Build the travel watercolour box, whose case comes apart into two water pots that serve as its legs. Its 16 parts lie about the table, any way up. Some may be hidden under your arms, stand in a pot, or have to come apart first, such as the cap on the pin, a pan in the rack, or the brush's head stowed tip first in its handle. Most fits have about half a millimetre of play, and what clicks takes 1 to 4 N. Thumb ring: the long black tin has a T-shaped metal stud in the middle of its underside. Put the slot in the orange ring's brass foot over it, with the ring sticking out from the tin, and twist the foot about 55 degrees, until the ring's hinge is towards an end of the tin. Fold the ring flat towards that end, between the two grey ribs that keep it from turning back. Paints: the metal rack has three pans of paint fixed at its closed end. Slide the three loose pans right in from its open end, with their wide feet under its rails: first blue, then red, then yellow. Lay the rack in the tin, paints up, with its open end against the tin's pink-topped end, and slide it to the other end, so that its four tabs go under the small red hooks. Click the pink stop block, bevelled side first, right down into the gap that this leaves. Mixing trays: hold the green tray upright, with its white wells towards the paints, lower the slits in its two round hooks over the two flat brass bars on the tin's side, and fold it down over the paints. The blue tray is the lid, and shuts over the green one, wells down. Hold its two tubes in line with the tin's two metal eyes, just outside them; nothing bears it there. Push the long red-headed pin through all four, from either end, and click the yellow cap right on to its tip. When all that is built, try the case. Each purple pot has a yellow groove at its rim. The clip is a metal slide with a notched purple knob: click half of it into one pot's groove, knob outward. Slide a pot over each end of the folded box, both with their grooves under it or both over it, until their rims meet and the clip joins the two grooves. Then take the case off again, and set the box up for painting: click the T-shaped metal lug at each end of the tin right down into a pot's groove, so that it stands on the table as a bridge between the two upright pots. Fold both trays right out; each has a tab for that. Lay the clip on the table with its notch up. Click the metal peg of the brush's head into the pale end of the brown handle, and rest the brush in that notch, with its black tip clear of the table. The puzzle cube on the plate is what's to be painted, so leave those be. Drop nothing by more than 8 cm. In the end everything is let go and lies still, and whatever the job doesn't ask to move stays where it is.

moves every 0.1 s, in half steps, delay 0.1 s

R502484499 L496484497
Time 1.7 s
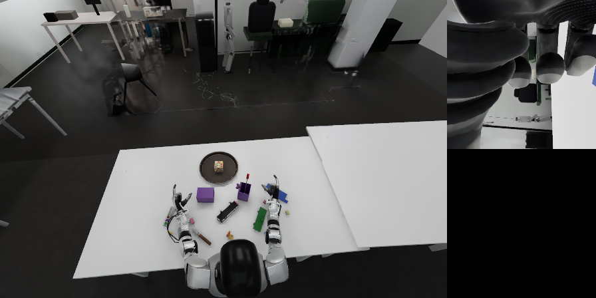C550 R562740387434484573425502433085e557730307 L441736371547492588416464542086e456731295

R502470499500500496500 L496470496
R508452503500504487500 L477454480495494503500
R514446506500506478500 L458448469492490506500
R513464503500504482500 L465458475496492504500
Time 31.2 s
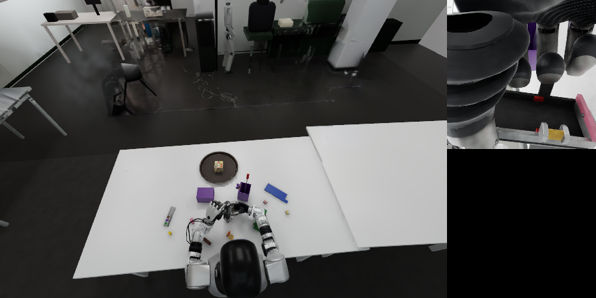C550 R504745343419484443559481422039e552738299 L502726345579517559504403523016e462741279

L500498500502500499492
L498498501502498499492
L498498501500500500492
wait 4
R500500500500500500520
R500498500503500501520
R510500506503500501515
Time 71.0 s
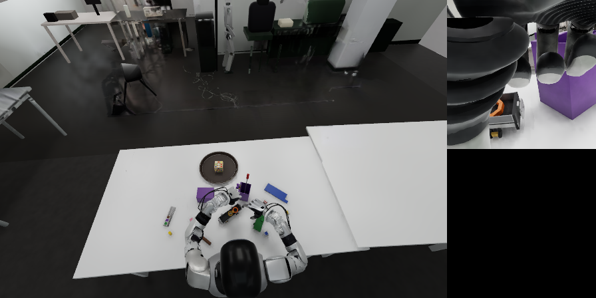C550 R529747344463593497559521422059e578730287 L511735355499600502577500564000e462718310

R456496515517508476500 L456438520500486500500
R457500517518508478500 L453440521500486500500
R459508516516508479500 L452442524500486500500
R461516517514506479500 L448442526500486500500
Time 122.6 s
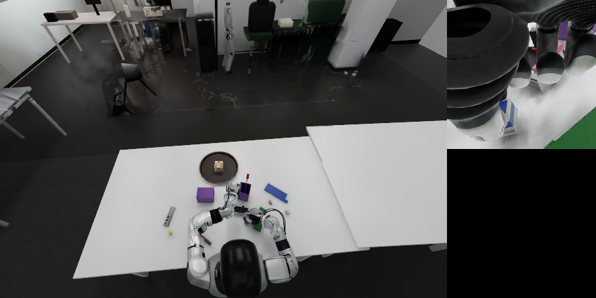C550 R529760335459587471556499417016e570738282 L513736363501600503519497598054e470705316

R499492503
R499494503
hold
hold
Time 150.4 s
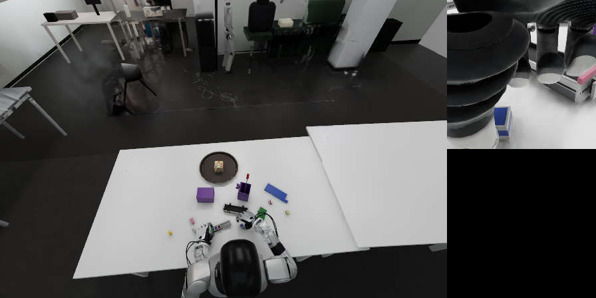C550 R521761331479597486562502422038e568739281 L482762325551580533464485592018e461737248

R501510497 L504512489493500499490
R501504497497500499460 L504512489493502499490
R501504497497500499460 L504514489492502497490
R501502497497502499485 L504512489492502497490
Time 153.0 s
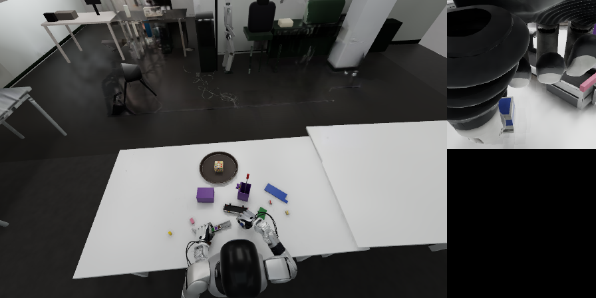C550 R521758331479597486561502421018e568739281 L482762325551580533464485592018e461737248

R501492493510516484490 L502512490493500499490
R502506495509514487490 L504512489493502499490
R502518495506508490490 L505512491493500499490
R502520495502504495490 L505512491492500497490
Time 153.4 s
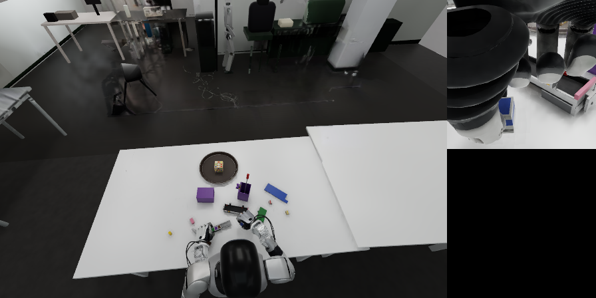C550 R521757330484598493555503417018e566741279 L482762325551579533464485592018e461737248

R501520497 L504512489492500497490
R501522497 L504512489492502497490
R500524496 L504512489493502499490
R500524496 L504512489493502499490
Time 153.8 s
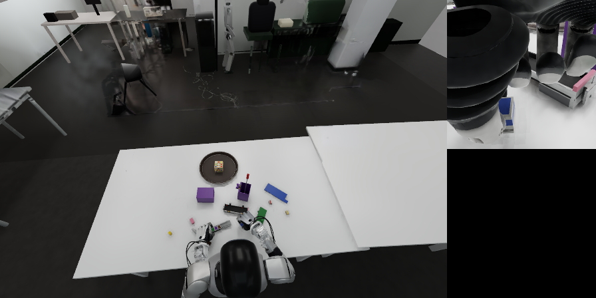C550 R521759330485599494554504416018e565741277 L482762325551579533464485592018e461737248

R500524496 L504512489493502499490
R500520496 L504512489493502499490
R499514494 L504512489493502499490
R499510494 L504512489493502499490
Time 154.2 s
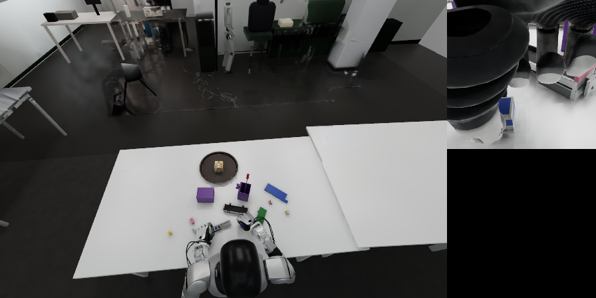C550 R521762331485599495554504416018e565741277 L482762325551579533464485592018e461737248

R499508494498500496521 L504512489493502499490
R500508496498500496521 L504512489493502499490
R499508494498500496514 L504512489493502499490
R500506496 L504512489493502499490
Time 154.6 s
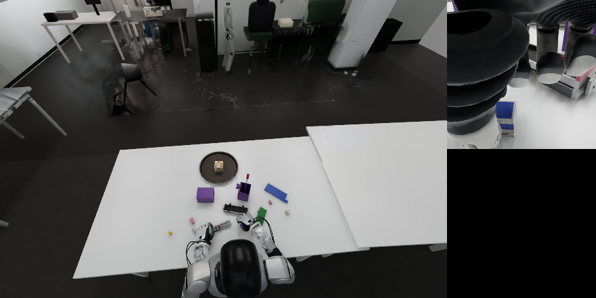C550 R521762330485599495554503416031e565741277 L482762325551579533464485592018e461737248

R501504497 L504512489493502499490
L504512489493502499490
L504512489493502499490
L504512489493502499490
L504512489493502499490
L504512489493502499490
L505512491493502499490
L504512489493502499490
L504512489493502499490
L504512489492502497490
L504512489493502499490
L504512489493502499490
L502512490493502499490
L504512489493502499490
L502512490493500499490
L502512490493500499490
R501486502 L504512489493500499490
R503472501 L505512491492500497490
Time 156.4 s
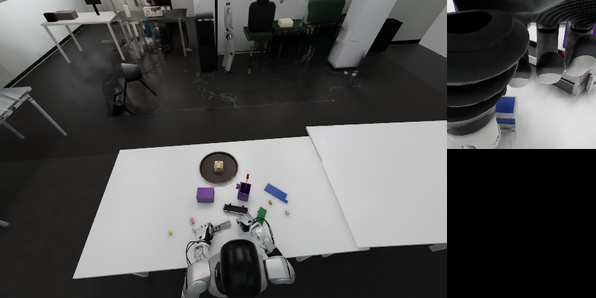C550 R521763330487599493554502416032e565741276 L482762325551580533464485592018e461737248

R504460504502500504508 L504512489492500497490
R506458508501498506508 L504512489494502496490
R506466508495494512505 L505512491495502498490
R504472509488492517500 L502512490493502499490
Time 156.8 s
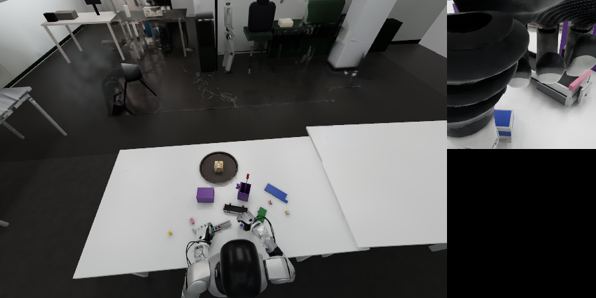C550 R522758330486599493554501416038e566741278 L482762325551579533464485592018e461737248

R500488504489494514500 L504512489493500499490
R498504501494496510500 L504512489493500499490
R498510501496498506500 L502512490493500499490
R498506501 L504512489492502497490
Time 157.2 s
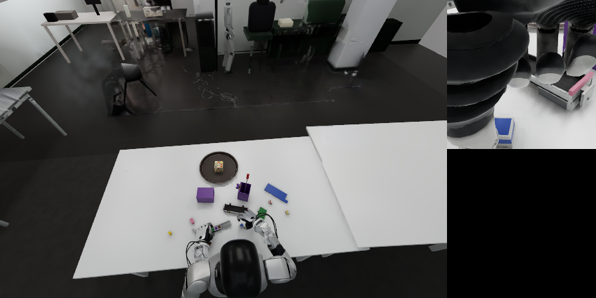C550 R522757331480597487557501418038e568740280 L482762325551579533464485592018e461737248

L505512491492502497490
L504512489493500499490
L502512490493500499490
L504512489493500499490
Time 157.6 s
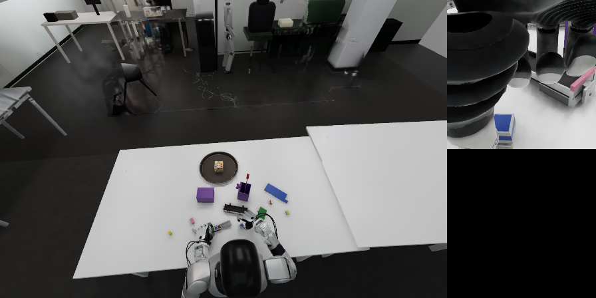C550 R522757331479597486557500418038e568740280 L482762325551579533464485592018e461737248

L504512489492502497490
L504512489492502497490
L504512489492500497490
L502512490493500499490
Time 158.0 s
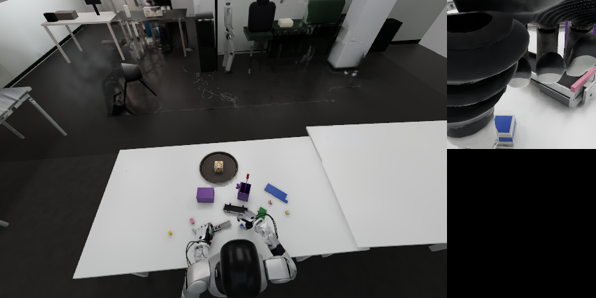C550 R522757331479597486557501418038e568740280 L482762325551579533464485592018e461737248

L502512490493500499490
L504512489493500499490
L504512489493500499490
L504512489492502497490
L504512489492502497490
R500508504 L504512489492502497490
R499516507500504500500 L502512490493500499490
R497524504 L504512489493502499490
R496526500 L504512489493502499490
R496526497 L504512489493500499490
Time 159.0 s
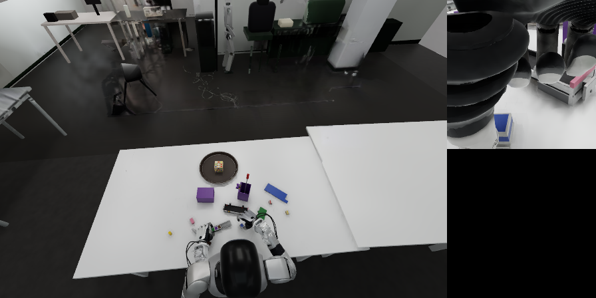C550 R522760332477596486556501417038e567740280 L482762325551579533464485592018e461737248

R496522496 L502512490493500499490
R496516496 L502512490493500499490
R498510496 L504512489494502496490
R498506496499500498460 L504512489492502497490
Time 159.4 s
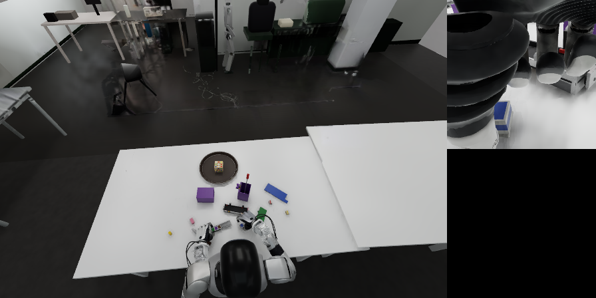C550 R521762332477596487555501417038e567740279 L482762325551579533464485592018e461737248

R498504496499500498460 L504512489493500499490
R498504496499500498485 L504512489493500499490
R498504496499500498485 L502512490493500499490
R498502496500500500485 L504512489492502497490
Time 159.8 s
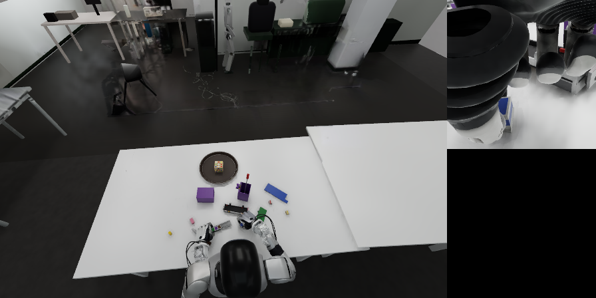C550 R521763332478597487555501417018e567740279 L482762325551579533464485592018e461737248

R500496496 L504512489492502497490
R501488497 L504512489493502499490
R501480497 L504512489493502499490
R501474502 L502512490493500499490
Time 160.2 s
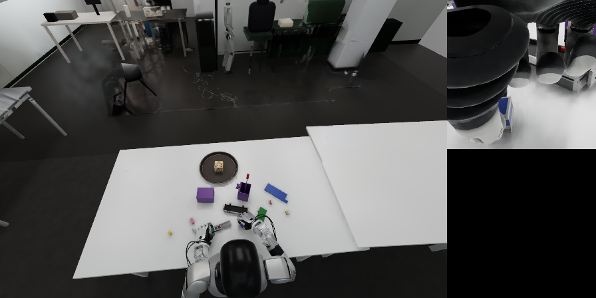C550 R521762331478597486555500417018e567740279 L482762325551579533464485592018e461737248

R500478504 L502512490493500499490
R498486505 L502512490493500499490
R498490505 L504512489493502499490
R498492505 L504512489493502499490
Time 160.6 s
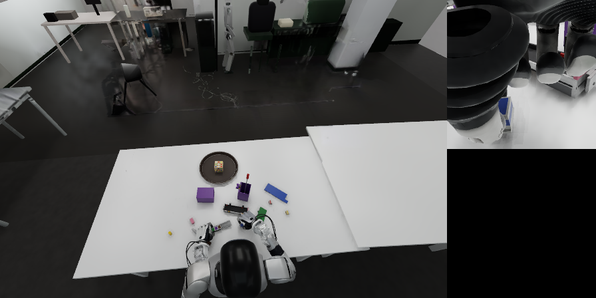C550 R521760331479597486555500417018e567740279 L482762325551579533464485592018e461737248

R498492505 L505512491493500499490
R498492505 L504512489493500499490
R499494503 L504512489492500497490
R499496503 L504512489493502499490
L504512489492502497490
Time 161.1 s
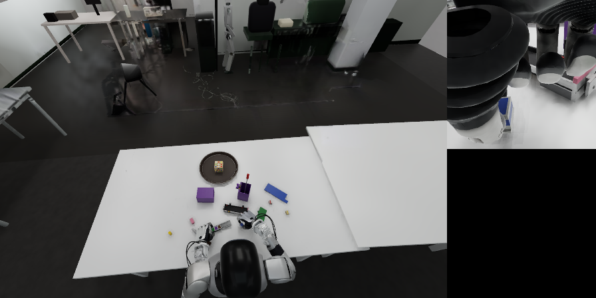C550 R521760331478597486555501417018e567740279 L482762325551579533464485592018e461737248

L504512489493502499490
L504512489493502499490
L502512490493502499490
L504512489493502499490
Re524486513 L502512490493502499490
Re545468527 L502512490493500499490
R496502496e554456536 L502512490493500499490
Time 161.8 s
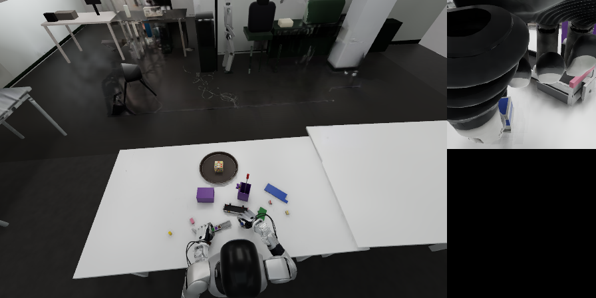C550 R522759332479597488555502417018e568739280 L482762325551579533464485592018e461737248

R494502492 L502512490493500499490
R499504494 L504512489493502499490
L505512491492502497490
R511502504 L504512489492500497490
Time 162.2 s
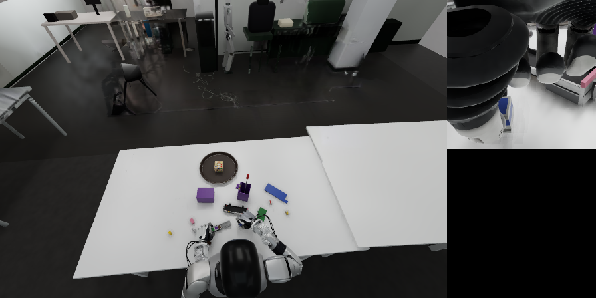C550 R520759331477596486556502417018e573735284 L482762325551579533464485592018e461737248

R506502504 L502512490493500499490
R504500503 L502510490495500498490
L502512490493500499490
L502512490493500499490
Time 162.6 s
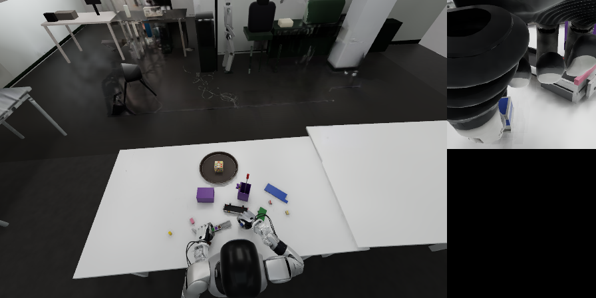C550 R521759331478597486555501417018e574734284 L482762325551579533464485592018e461737248

L502512490493500499490
L504512489492500497490
L505512491492502497490
L505512491493502499490
L502512490493500499490
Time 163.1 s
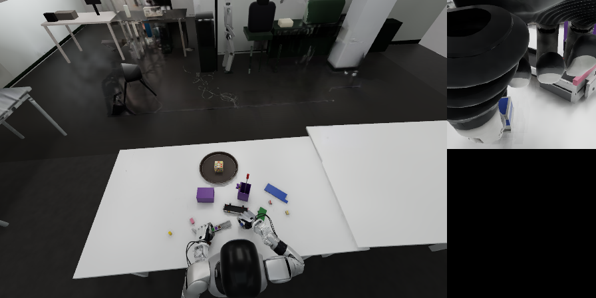C550 R521759331478597487555501417018e575734285 L482762325551579533464485592018e461737248

R487498502499494503490 L502510490495500498490
R474496506496486506490 L504512489494500496490
R462498505493482508490 L504512489495500498490
R462504503490482507490 L503512492493500499490
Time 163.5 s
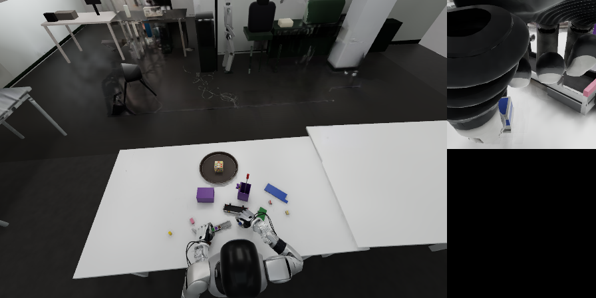C550 R518758332476596486559503420018e574734287 L482762325551579533464485592018e461737248

R465506502490484507490 L503512492493500499490
R474508502491488504490 L502512490493500499490
R479508504493492504490 L502512490492500497490
R484510504496496502490 L502512490492500497490
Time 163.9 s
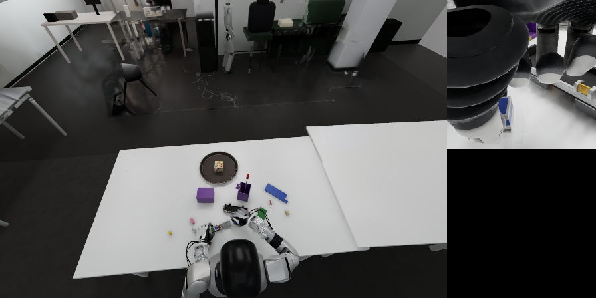C550 R512758333474594479566502425018e571734291 L482762325551579533464485592018e461737248

R485510505 L502512490493500499490
R486510507498498501490 L502512490493500499490
R487508509 L502512490493500499490
R488508508 L502512490492500497490
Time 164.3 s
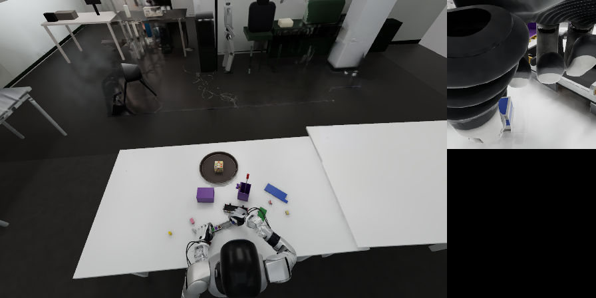C550 R510760334473594477568502426018e568735293 L482762325551579533464485592018e461737248

R492506506499498498490 L502512490492500497490
R496504504 L502512490493500499490
R500504500 L502512490493500499490
R500504500 L502512490493500499490
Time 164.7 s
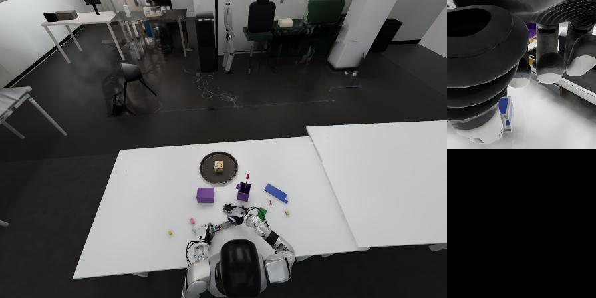C550 R508760335473594477569502427018e567735295 L482762325551579533464485592018e461737248

R500504500 L502512490493500499490
R502504499 L502512490492500497490
R502504499 L502512490492500497490
L502510490493500499490
L502512490493500499490
L502512490493500499490
L502512490492500497490
L502512490492500497490
L502512490493500499490
L502512490493500499490
R502500499503504496490 L502512490493500499490
R504500500506506490490 L502512490493500499490
R507500501511508486490 L502512490493500499490
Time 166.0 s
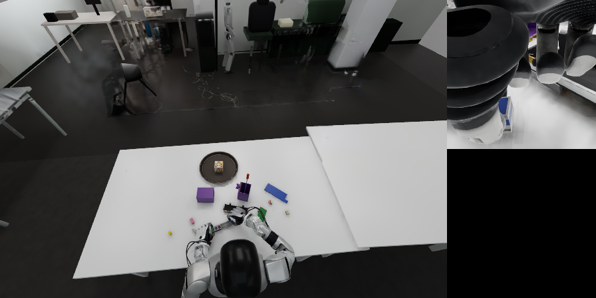C550 R508760335475594478568501427018e567735295 L482762325551579533464485592018e461737248

R507500501513510485490 L502512490492500497490
R507500501511510486490 L502512490492500497490
R507500501508508489490 L502512490493500499490
R503502501505504493490 L502512490493500499490
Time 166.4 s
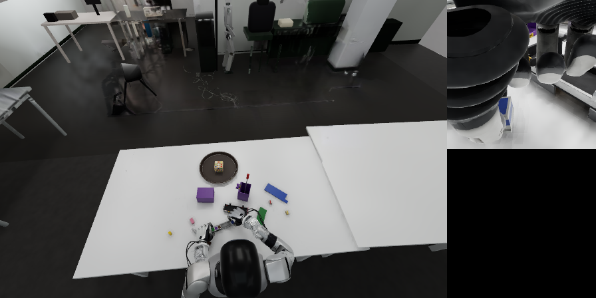C550 R509760335482597484565499424018e566736294 L482762325551579533464485592018e461737248

R497502499 L502512490493500499490
R493498499 L502512490492500497490
R494498501 L502512490493500499490
R494500501 L502512490493500499490
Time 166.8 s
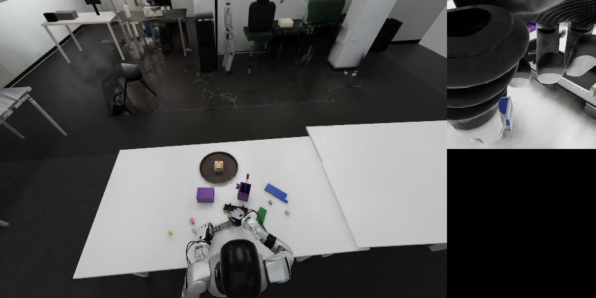C550 R509761334485598485563498423018e566736294 L482762325551579533464485592018e461737248

R494502501 L502512490493500499490
R494502501 L502512490492500497490
R494502501 L502512490492500497490
R493500504 L502512490493500499490
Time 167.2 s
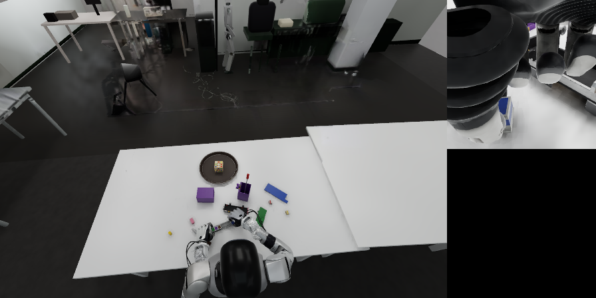C550 R509762334485598485563497422018e565736294 L482762325551579533464485592018e461737248

R494498505 L502512490493500499490
R493498508 L502512490493500499490
R493498508 L502512490493500499490
R493498508499502503490 L502512490493500499490
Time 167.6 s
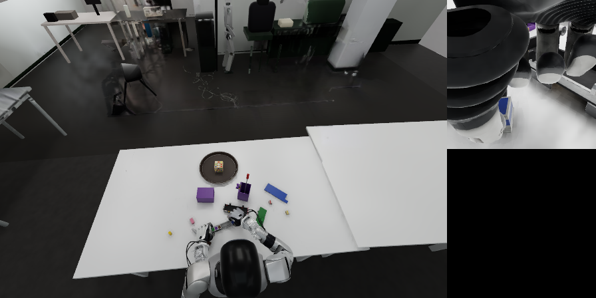C550 R509762335485598486563498423018e565736294 L482762325551579533464485592018e461737248

R493498508500504504490 L502512490492500497490
R495498507502510504490 L504512489492500497490
R496498506501514502490 L504512489492502497490
R496498502503522501490 L502512490493502499490
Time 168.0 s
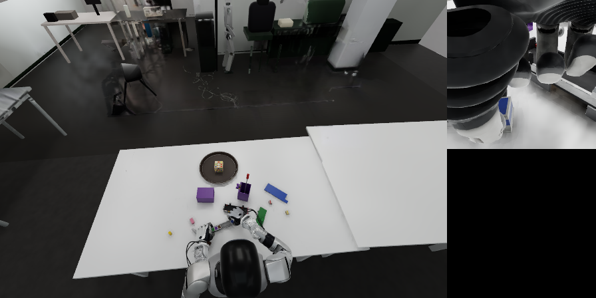C550 R508763336484598486561498420018e564737294 L482762325551580533464485592018e461737248

R496498497501524502490 L502512490493502499490
R498498496503528501490 L504512489495502498490
R497498495503528501490 L504510489495502498490
R497498495502528499490 L504512489493500499490
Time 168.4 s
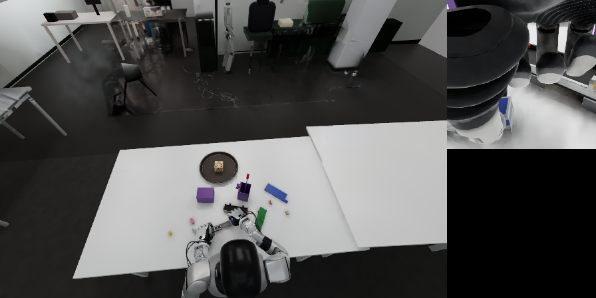C550 R508763336482598489548499412018e560739292 L482762325551579533464485592018e461737248

R497498495500526500490 L504512489493500499490
R498498492500518500490 L502512490493502499490
R497498490503512501490 L504512489492502497490
R497498490503508501490 L504512489493502499490
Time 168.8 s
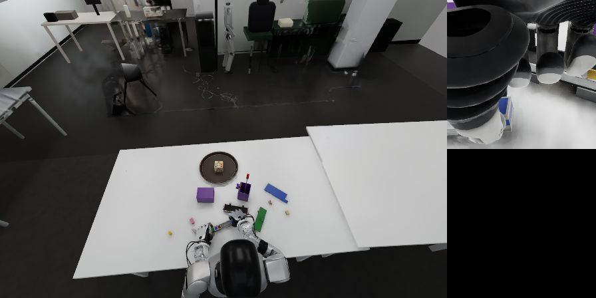C550 R508762336481598491534499406018e557741290 L482762325551579533464485592018e461737248

R496498491 L505510491493500499490
R492498493501498502490 L503510492493500499490
R488498495501492502490 L504512489492500497490
R487498495501494502490 L504512489493502499490
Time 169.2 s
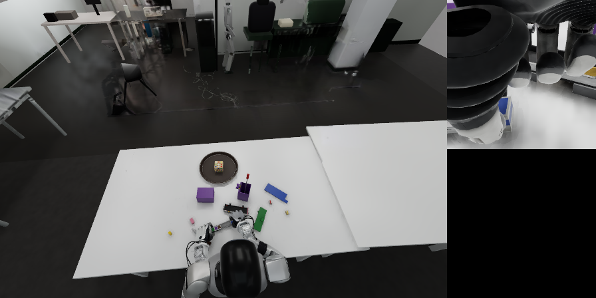C550 R508763335481598493531499405018e556742289 L482762325551579533464485592018e461737248

R485496496499498503490 L504512489493502499490
R483496493 L504512489493502499490
R482496491501502502490 L505512491495502498490
R482496491501496502490 L505510491495502498490
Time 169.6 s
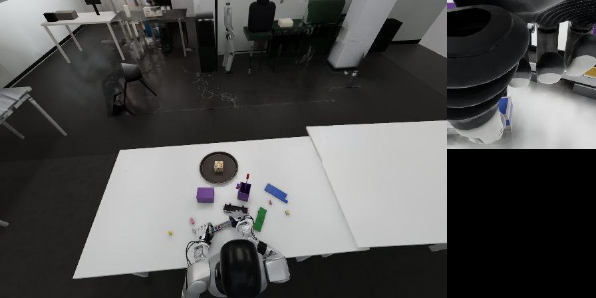C550 R508762335481598493530499405018e555742289 L482762325551579533464485592018e461737248

R479496490501492502490 L504512489493502499490
R479496490501490502490 L504512489493502499490
R482496491501492502490 L504512489493502499490
R482496491499492503490 L505512491493502499490
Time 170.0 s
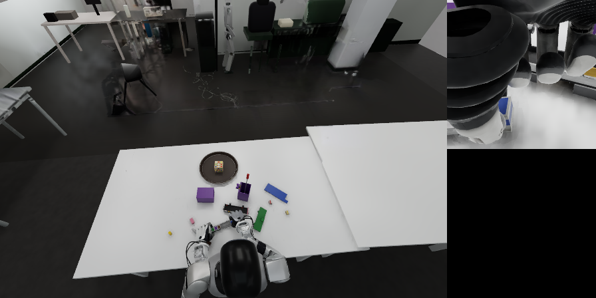C550 R508762335481598493529499404018e555742289 L482762325551579533463485592018e461737248

R482496491500492504490 L505512491493502499490
R482496491500492504490 L506512490492502497490
R482496491500492504490 L506510490492502497490
R482496491500494504490 L506510490494502496490
R482496491500494504490 L506512490495502498490
R482496491500494504490 L506512490493502499490
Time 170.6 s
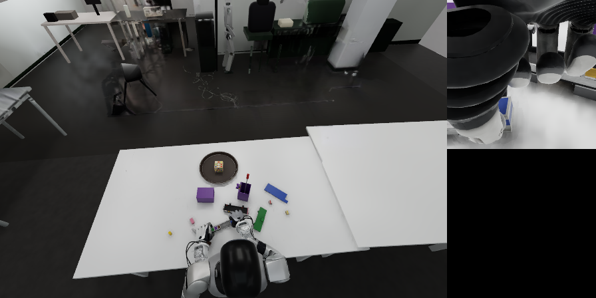C550 R508762335482598493530499405018e555742289 L482762325551580533463485592018e461737248

R484496490499494503490 L505512491493502499490
R484496490499494503490 L506512490492502497490
R486496489499494503490 L508510489492504497490
R487496491499494503490 L508510489492504497490
R487496491499494503490 L508510489494504496490
R487496491499494503490 L506512490495502498490
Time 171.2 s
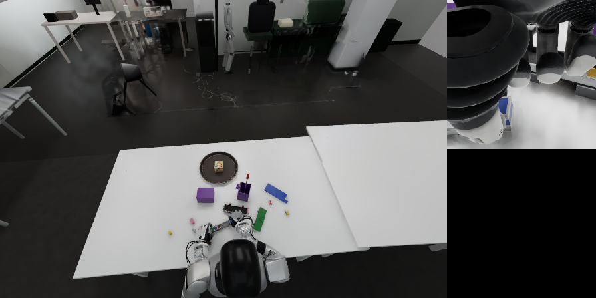C550 R507762335481598494530499405018e555742289 L481762325550580533463485592018e461737248

R487496491499494503490 L506512490495502498490
R487496491 L507512492493502499490
R487496491 L507512492493502499490
R487496491 L507512492492502497490
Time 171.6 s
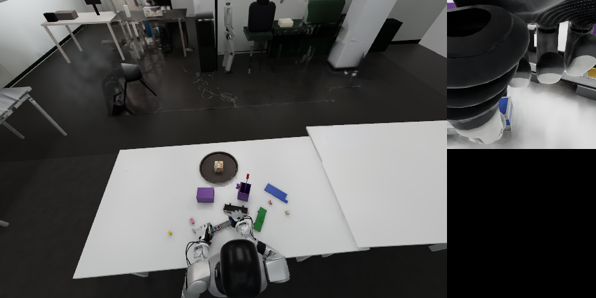C550 R507762335481598494530499405018e555742289 L481762325550580534463485592018e461737248

R487496491 L509510491494504496490
R487496491 L509510491494504496490
R496496496498494501490 L509510491495504498490
R504496500500492500490 L507512492493502499490
R510498502499490498490 L506512490493502499490
R512498505499494498490 L507512492492502497490
R513496505499490498490 L509510491494504496490
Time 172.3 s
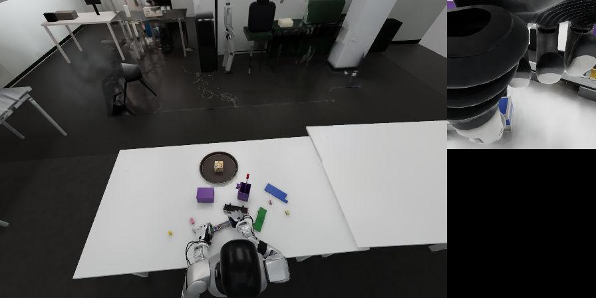C550 R507762335483598492536499407018e557741290 L481762325550580533463485592018e461737248

R514494506500486500490 L509512491494504496490
R513490505501474502490 L509510491495502498490
R514490506502470504490 L506512490493502499490
R512488507502470504490 L506512490493502499490
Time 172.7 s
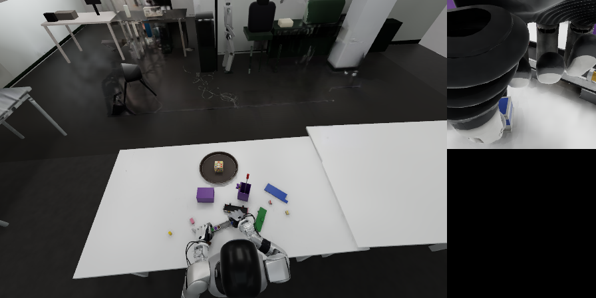C550 R509762334484598488548497412018e561739291 L481762325550580533463485592018e461737248

R506486508503474505490 L509510491494502496490
R505486511503480505490 L508510489494502496490
R507490510502486504490 L508510489494504496490
R508492512 L508510489494502496490
